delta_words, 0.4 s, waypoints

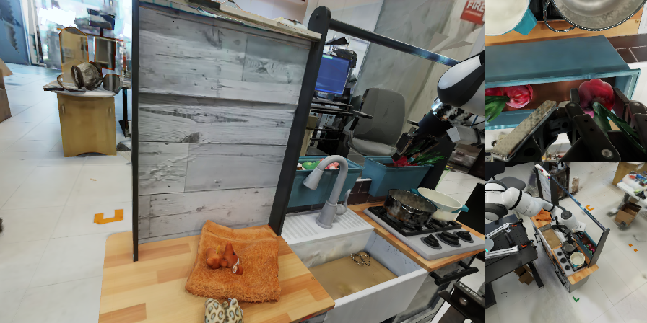R 557 190 725, -15 92 36, -95 -3 -33, 41. Camera 497, 6 37 93, 99 -16 0

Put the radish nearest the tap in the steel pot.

R right 12 down 68 near 86 tipnear 4 tipright 2 close 40
